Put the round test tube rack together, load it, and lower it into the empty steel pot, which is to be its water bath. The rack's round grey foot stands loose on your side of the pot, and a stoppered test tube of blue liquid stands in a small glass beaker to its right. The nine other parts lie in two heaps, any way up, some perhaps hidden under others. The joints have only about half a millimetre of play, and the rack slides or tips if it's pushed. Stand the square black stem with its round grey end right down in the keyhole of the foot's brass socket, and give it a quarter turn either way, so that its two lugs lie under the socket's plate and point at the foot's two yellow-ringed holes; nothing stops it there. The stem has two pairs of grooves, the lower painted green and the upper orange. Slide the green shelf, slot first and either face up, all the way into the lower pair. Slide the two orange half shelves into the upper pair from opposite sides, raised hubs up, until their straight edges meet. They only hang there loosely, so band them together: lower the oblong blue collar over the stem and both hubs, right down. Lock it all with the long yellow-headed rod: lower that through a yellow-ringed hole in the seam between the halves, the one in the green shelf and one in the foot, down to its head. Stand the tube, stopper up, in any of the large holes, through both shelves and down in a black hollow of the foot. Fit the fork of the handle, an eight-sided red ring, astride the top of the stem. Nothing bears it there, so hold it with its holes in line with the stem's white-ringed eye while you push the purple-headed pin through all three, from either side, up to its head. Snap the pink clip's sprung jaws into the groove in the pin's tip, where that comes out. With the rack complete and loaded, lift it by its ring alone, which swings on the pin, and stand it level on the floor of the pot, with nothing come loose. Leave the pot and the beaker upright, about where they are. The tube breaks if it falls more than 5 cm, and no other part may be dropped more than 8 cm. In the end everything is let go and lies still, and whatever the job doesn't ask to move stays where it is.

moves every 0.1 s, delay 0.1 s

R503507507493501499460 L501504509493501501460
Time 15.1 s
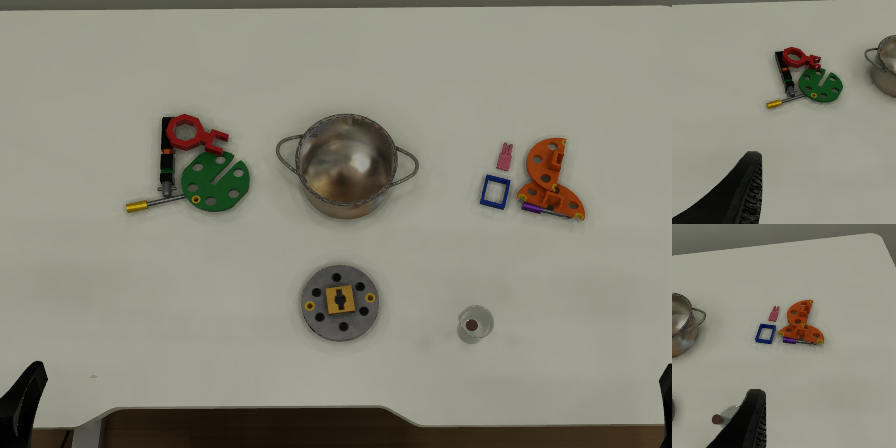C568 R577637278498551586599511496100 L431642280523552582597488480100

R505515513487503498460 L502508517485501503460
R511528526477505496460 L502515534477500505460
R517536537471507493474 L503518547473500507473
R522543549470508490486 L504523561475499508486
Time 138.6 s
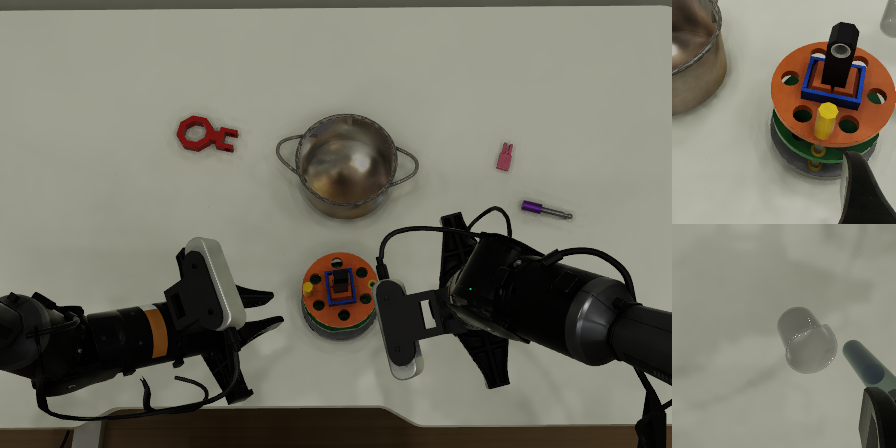C568 R533684304504598521479480596012 L484692304577556531538500408020

R457485528491506510500
R456491525487505510500
R458497521486504509500
R467506515486502507500
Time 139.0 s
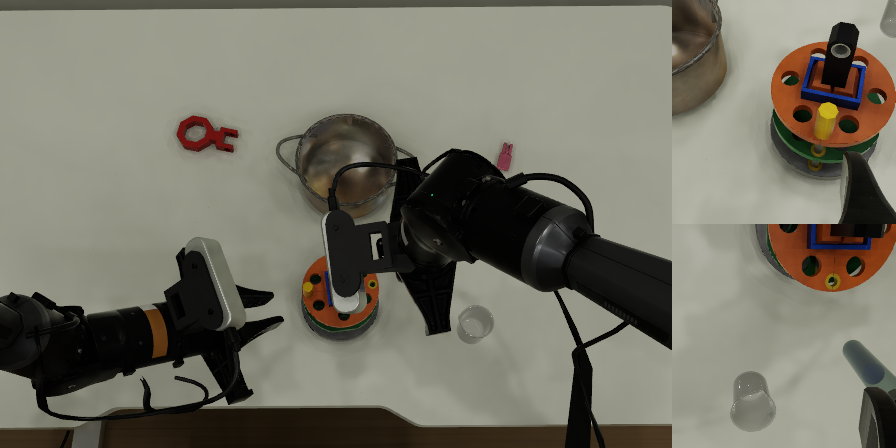C568 R518678314493599513487486598012 L484692304577556531538500408020

R475512510487501505500
R485516505490500503500
R492518503493500501500
R498518501496500500500
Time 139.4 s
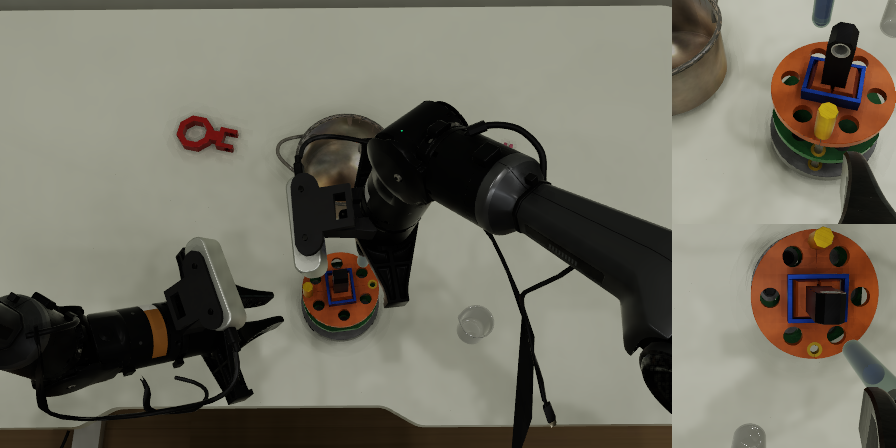C568 R509680318486599502488497599012 L484692304577556531538500408020

R500517502
R501512502
R502509502
R502507502
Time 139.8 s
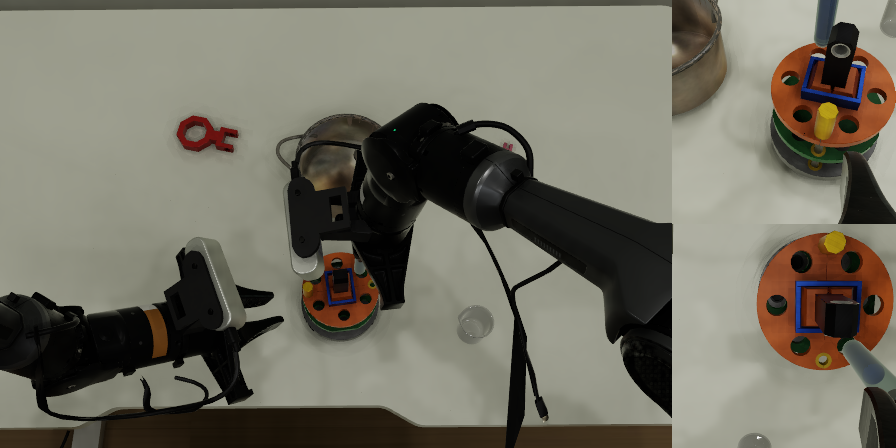C568 R509683317486599499488500599012 L484692304577556531538500408020

R502507502
R502507502
R502507502
R502506501
R502505500
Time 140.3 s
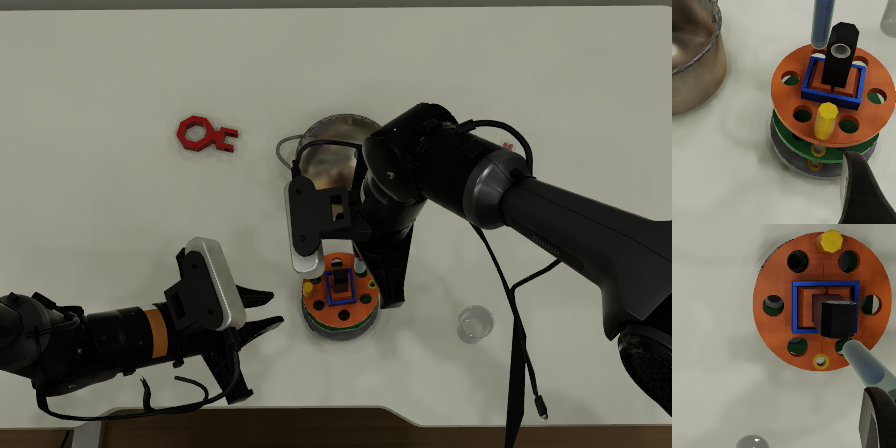C568 R509684318486599499488500599012 L484692304577556531538500408020

R501503499
hold
hold
hold
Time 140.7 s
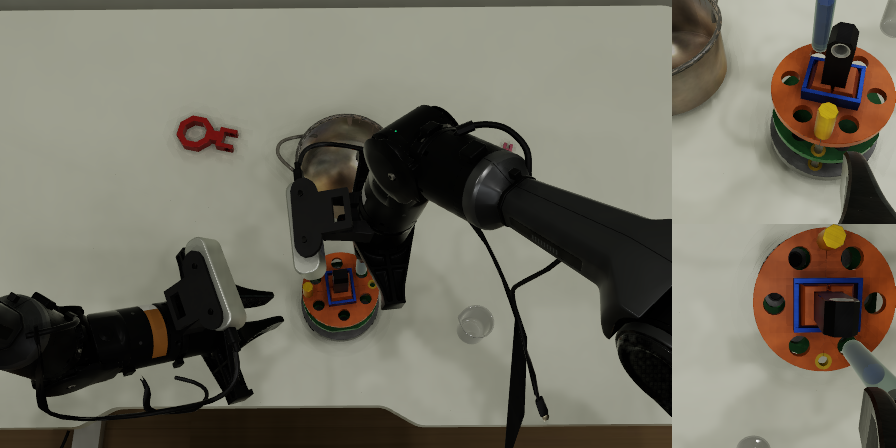C568 R509685318487599498488500599012 L484692304577556531538500408020

hold
R500502500
R500503500
R500506500
R500508500
R500507500
R500507500
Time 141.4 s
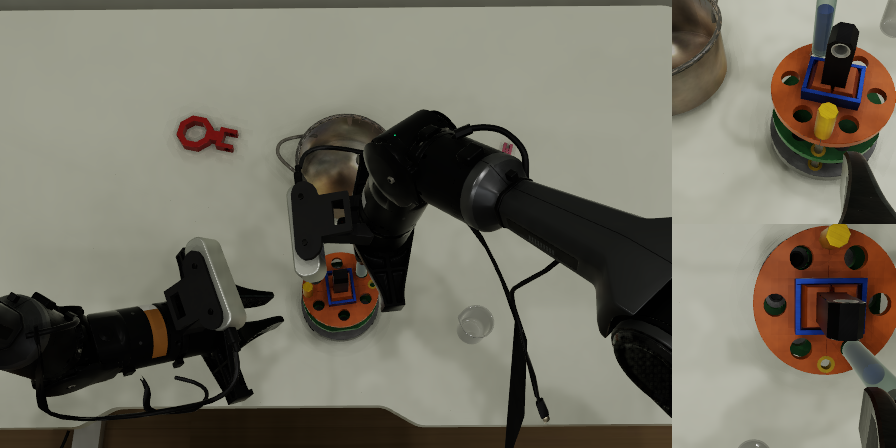C568 R509687318487599498489500599012 L484692304577556531538500408020

R500507500
R500507501
R499507501
R499508501
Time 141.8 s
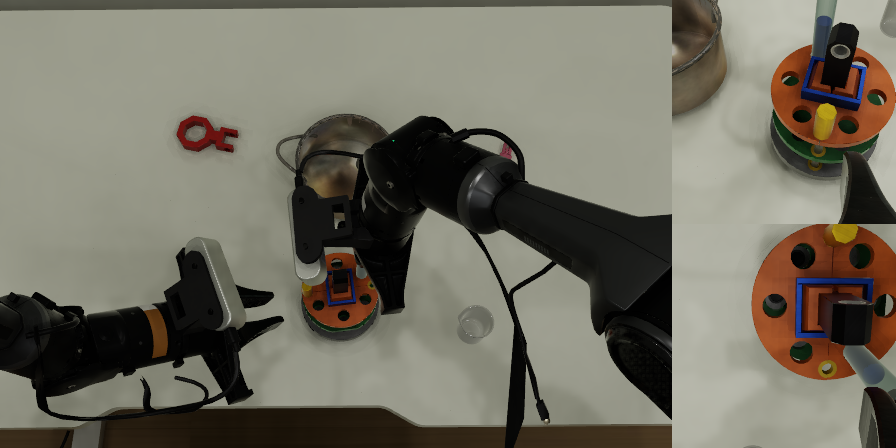C568 R509689318487599498488500599012 L484692304577556531538500408020

R500507500
R500507500
R500508500
R500507500
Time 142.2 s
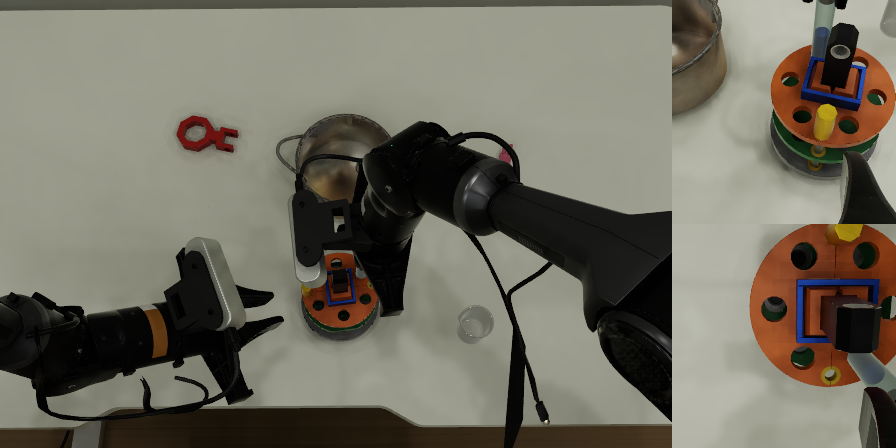C568 R509691318487599498488500599012 L484692304577556531538500408020

R500507500
R500507501
R500507501
R500507500
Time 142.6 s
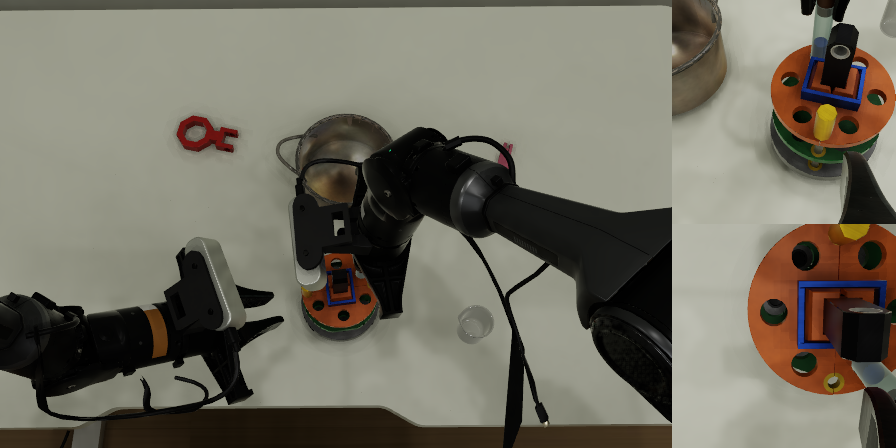C568 R509694318487599498488500599012 L484692304577556531538500408020

R500508500
R500507500
R500507501
R500508501
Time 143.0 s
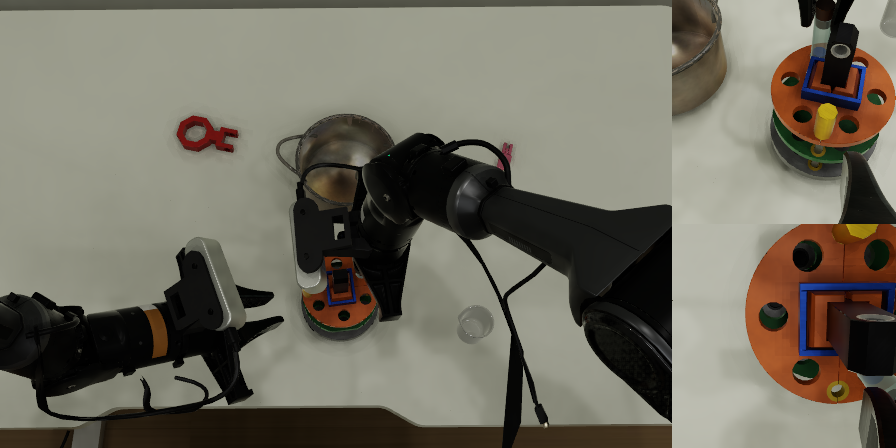C568 R509696318487599498488500599013 L484692304577556531538500408020

R500507501
R500507500
R500507500
R500507500
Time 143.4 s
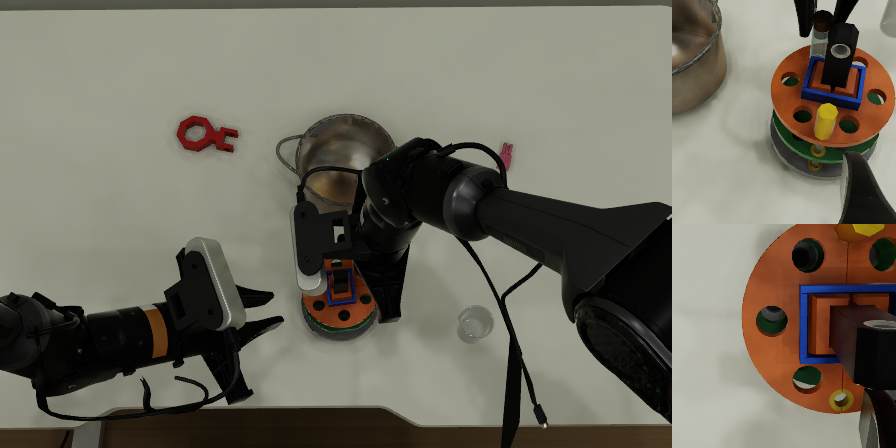C568 R509699318487599498489500599013 L484692304577556531538500408020

R500507500
R500507500
R500505500
R500503500
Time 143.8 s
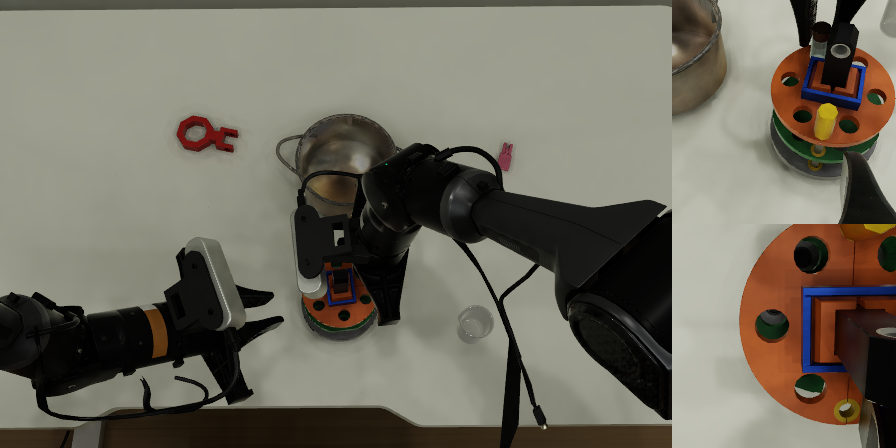C568 R509701318486599498489500599013 L484692304577556531538500408020

hold
hold
R500501500500500500514
R500501500500500500510
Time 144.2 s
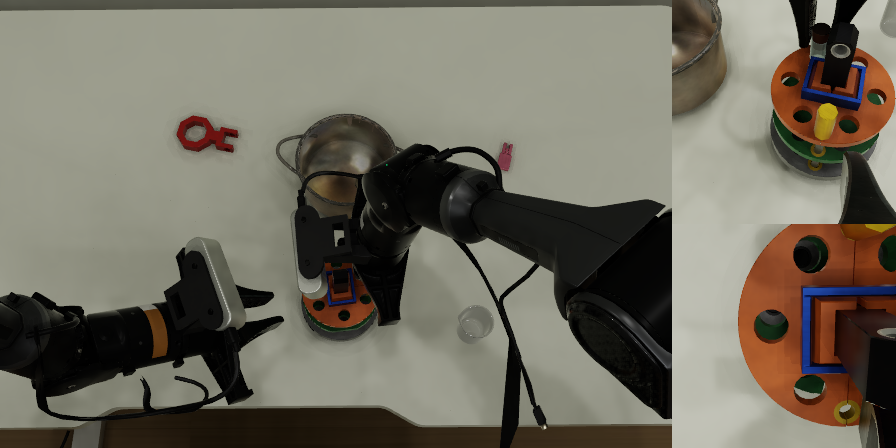C568 R509701318486599498488500599015 L484692304577556531538500408020

R500501500500500500505
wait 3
R501495500
R501491500
R502484501
R503476501
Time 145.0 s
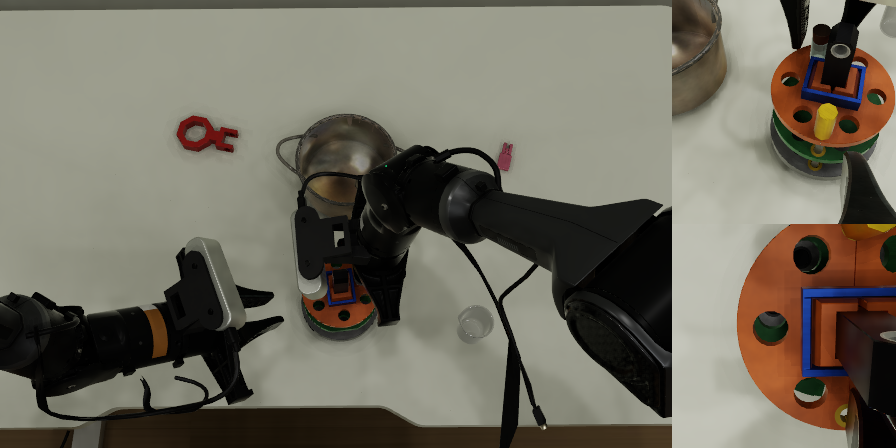C568 R509701318486599498489500599023 L484692304577556531538500408020

R503472502 L496503510498495500540
R502471503 L493506519496490501540
R501479504 L485510537492479502527
R500485503 L478515551488471503508
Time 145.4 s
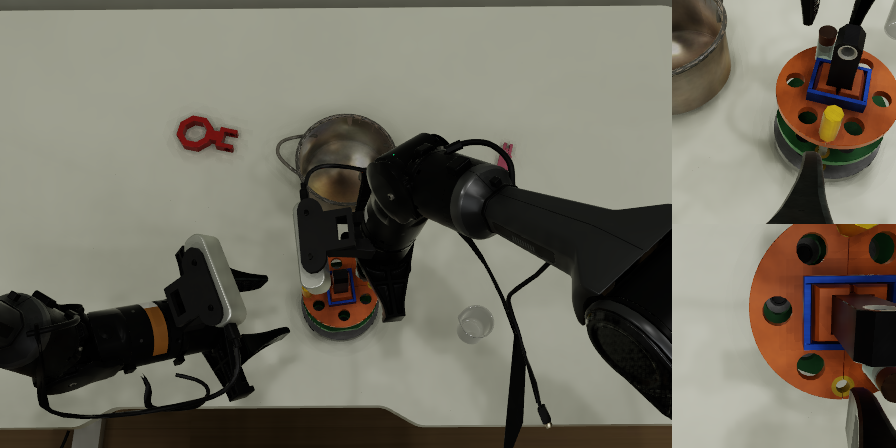C568 R510696318486599497489501599023 L483692306576556533541498409057

R500490503 L469519562484462502500
R500491503 L464521566481457501500
R500491504 L459521564480454499500
R499491504 L457521560479452497500
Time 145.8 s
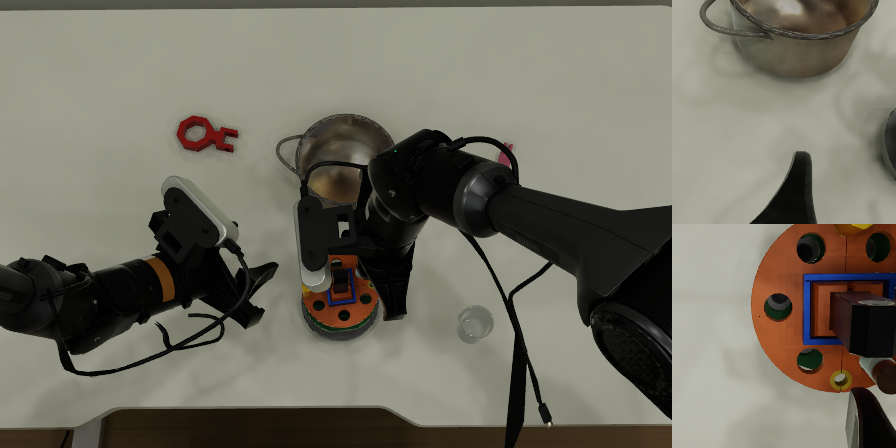C568 R510695318486599497488501599023 L476696324558564550573487432061

R499493503 L458520552478452494500
R500496502 L459519546477452491500
L463518539477453487500
L467517533477453485500
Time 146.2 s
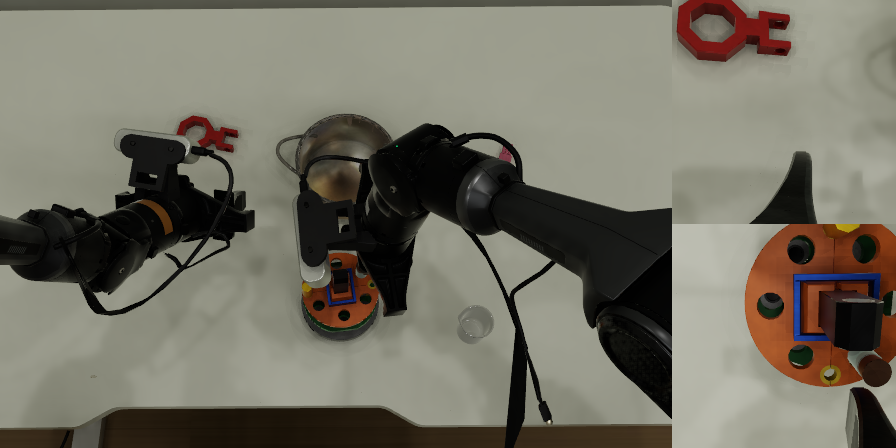C568 R510693318486599498488500599023 L464701341533574559594472482061

L471515528478454483500
L474514525478455482500
L476513522479455481500
L476512519479454481500
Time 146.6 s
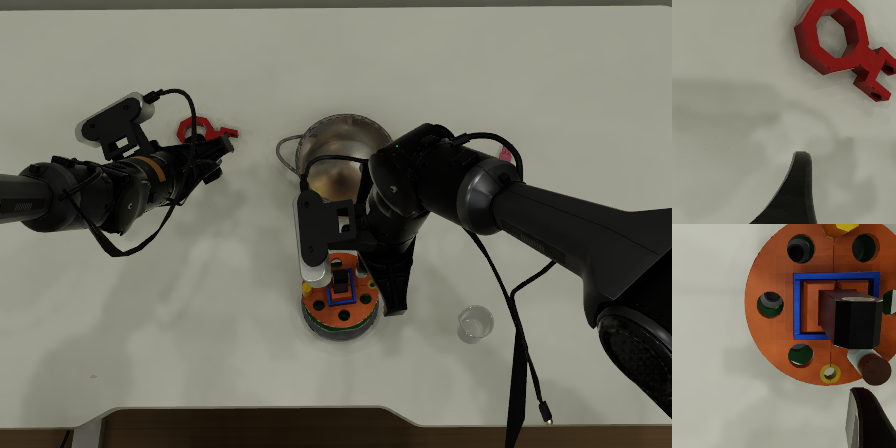C568 R510693318486599498489500599023 L457705351519582554584458535061

L477510517480454481500
L478509515480453481500
L480507514481454482500
L482506512481455482500
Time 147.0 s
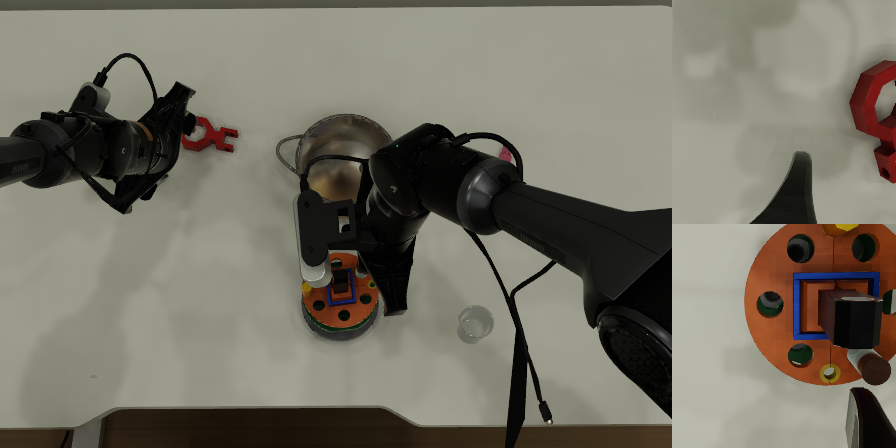C568 R510693318486599498489500599023 L452707357511589543545456578061

L487504511480456480500
L491502510480456478500
L498499509480459476500
L503496508481461475500
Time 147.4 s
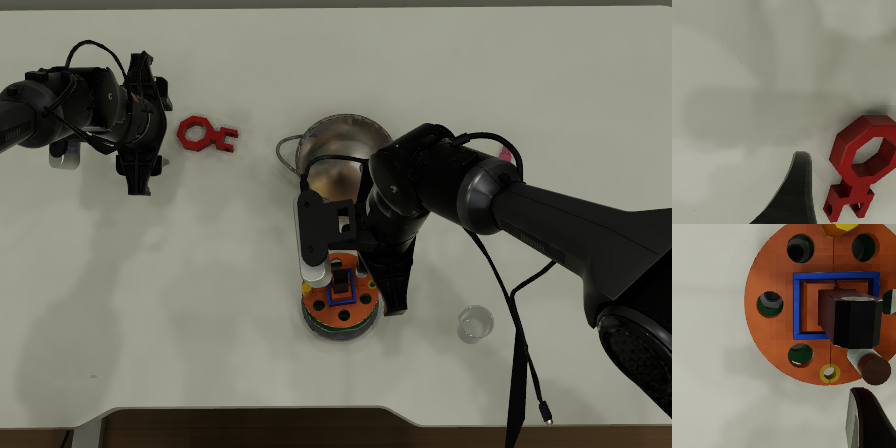C568 R510693318486599499489500599023 L449706363512594531495470595061

L507496507483467477500
L509497506485472479500
L510502505488480484500
L510506504491486488500
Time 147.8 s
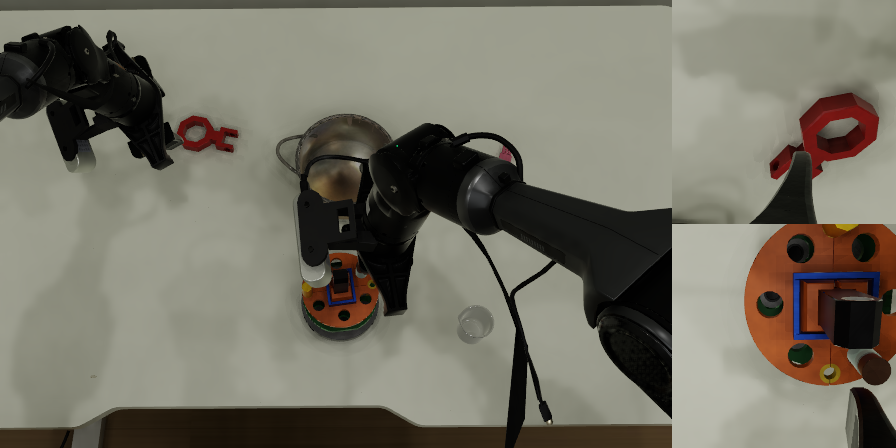C568 R510693318486599499489500599023 L451704368524594523456490589061

L509510502494492492500
L507512502495496495500
L504508500497498497500
L503504500497499498500
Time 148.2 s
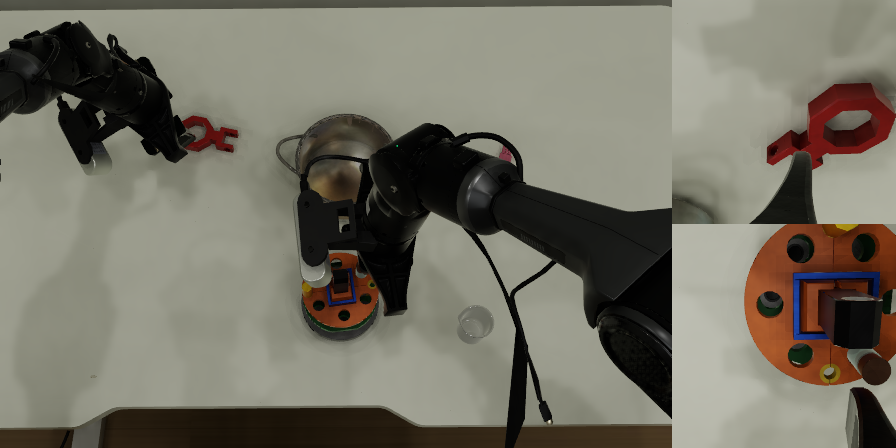C568 R510693318486599499489500599023 L453706369529594520448497585061

L502502499498499498500
L502501499498499498500
L502502498
L502502498
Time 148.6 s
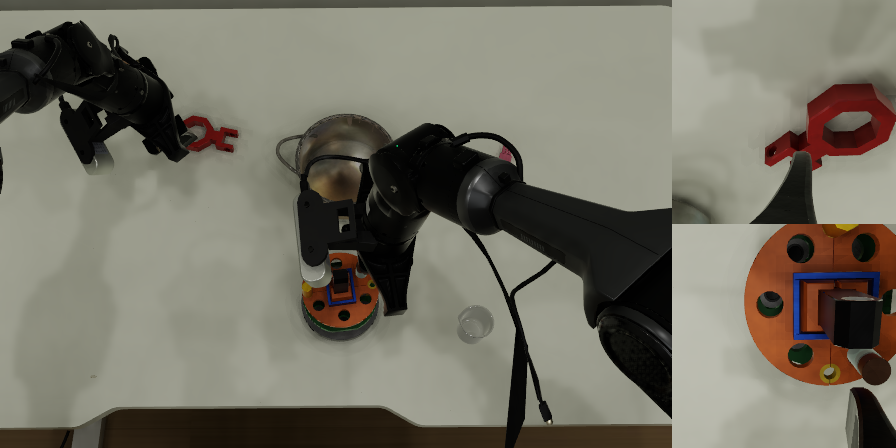C568 R510693318486599499489500599023 L454707369529594520447498585061

L501501498
hold
hold
hold
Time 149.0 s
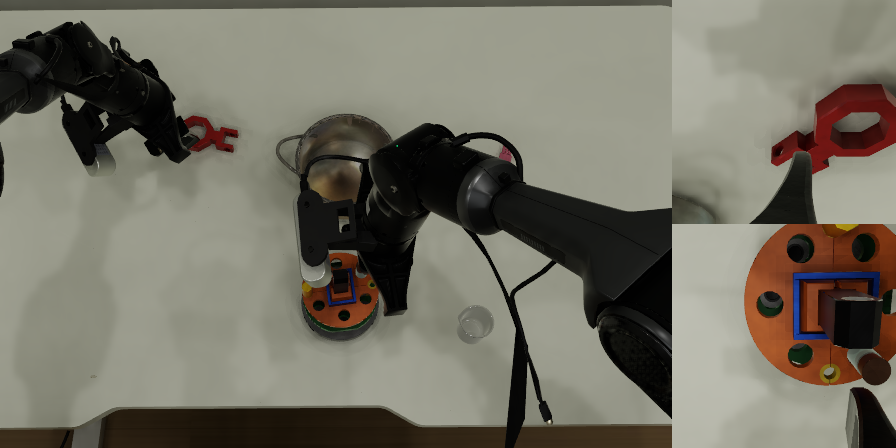C568 R510693318486599499489500599023 L454707369530593519447500585061

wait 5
L502505501
L504511502
L507517503
L509520505500500500500
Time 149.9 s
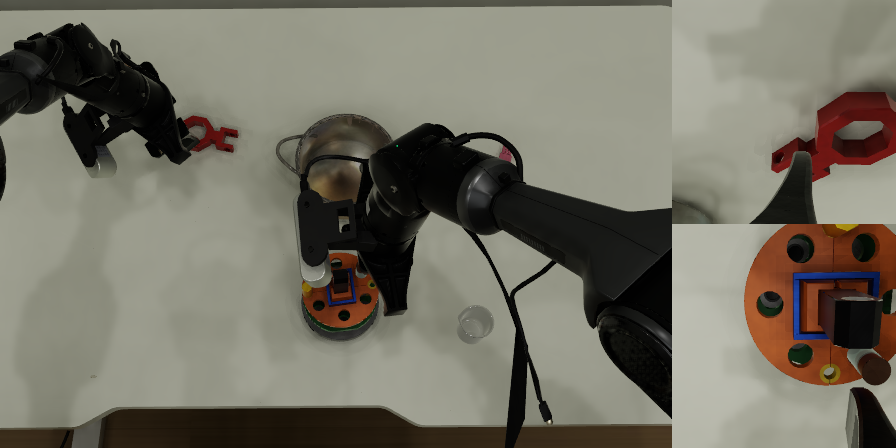C568 R510693318486599499489500599023 L454709369530594518447502585061

L510520506
L509518507
L508513507
L506510506
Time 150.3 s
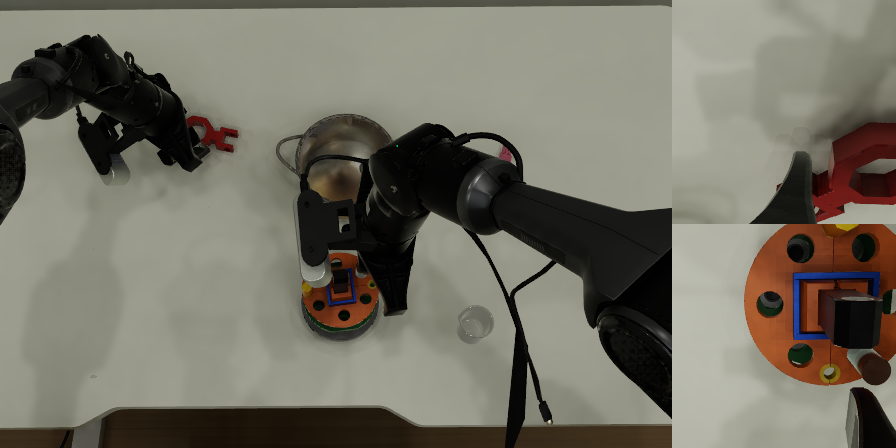C568 R510693318486599499489500599023 L456716369531594516446504584061

L505505505
L504501504
L503500503502501501494
L503500503502501501494
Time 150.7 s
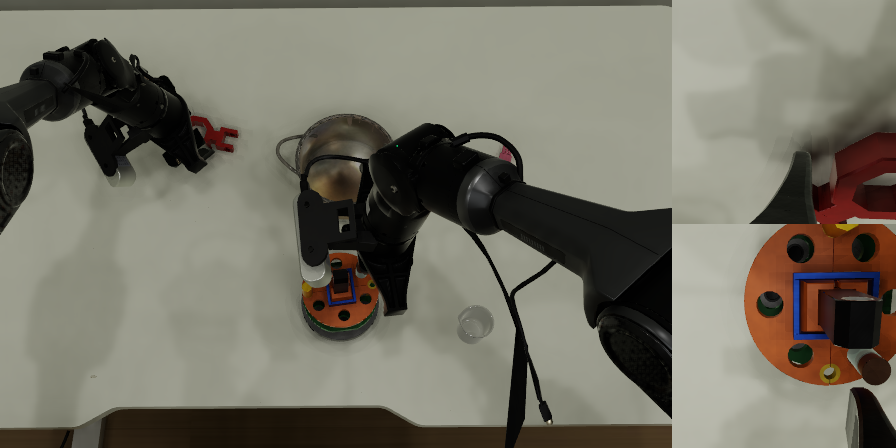C568 R510693318486599499489500599023 L457718370531594516446503584060

L502500503502500501488
L502500503502500501488
L502500502501500501488
L501500501501501500488
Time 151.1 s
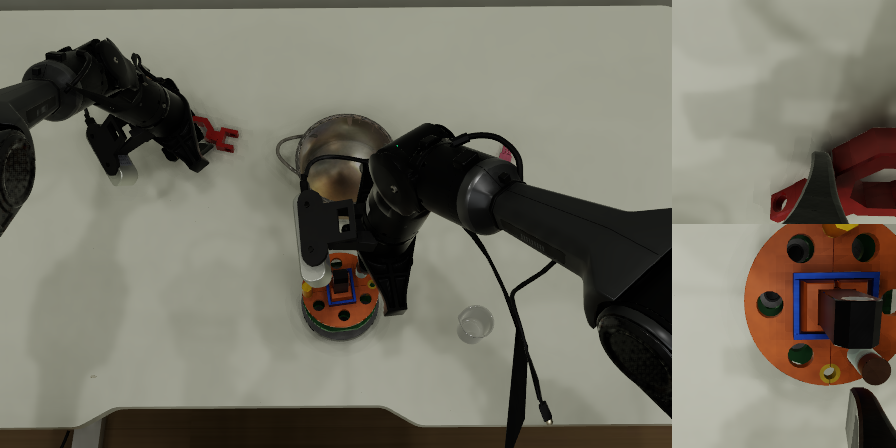C568 R510693318486599499489500599023 L458718370531594517446502584046

L500500500500500500494
L499500500500500500494
L499496500500500500494
L499492500500500500504
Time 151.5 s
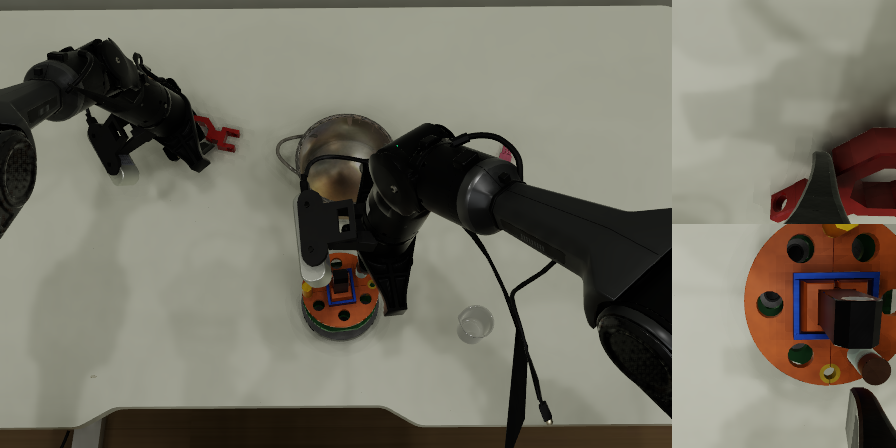C568 R510693318486599499489500599023 L458718370531594517446502584045

L499483499
L499474499
L500470499
L500472497
L500482496
